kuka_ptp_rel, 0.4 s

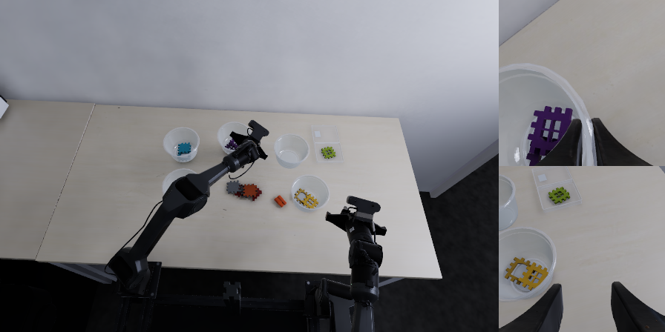R joints -9 42 -29 -1 35 2, 226 -340 217, 74 -13 -66, -17 -99 0, 36. L joints -38 146 -124 37 46 -29, 543 1 68, 67 4 -74, -34 -87 -36, 7. Camera -129 -45 1052, 50 3 -87, 10 -99 2

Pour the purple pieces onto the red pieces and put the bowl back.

R: GRIP(36.8)
L: PTP_REL {A1 0.04, A2 -1.22, A3 -3.57, A4 -2.50, A5 3.86, A6 3.90}
L: GRIP(3.4)
